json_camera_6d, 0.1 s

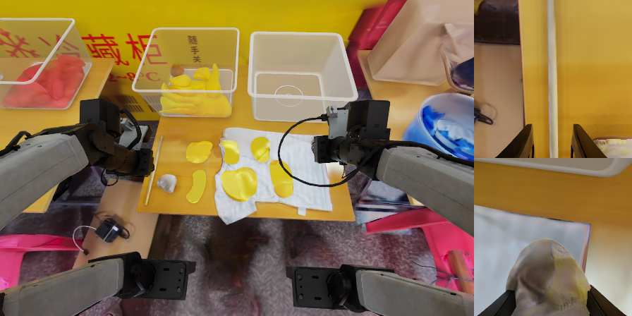R 243 -34 567, -3 -14 99, 100 -9 2, 44. L -254 25 553, 4 20 98, 100 3 -4, 26. Camera 547, -2 -44 -90
{"right": {"position": [0.243, -0.034, 0.567], "rotation": [-0.083, -0.987, -0.138, 0.996, -0.087, 0.021], "gripper": 0.044}, "left": {"position": [-0.254, 0.025, 0.553], "rotation": [0.038, -0.979, 0.200, 0.999, 0.030, -0.044], "gripper": 0.026}}

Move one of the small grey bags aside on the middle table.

{"right": {"position": [0.242, -0.025, 0.586], "rotation": [-0.082, -0.990, -0.118, 0.996, -0.086, 0.022], "gripper": 0.025}, "left": {"position": [-0.253, 0.033, 0.574], "rotation": [0.032, -0.977, 0.212, 0.999, 0.023, -0.045], "gripper": 0.024}}
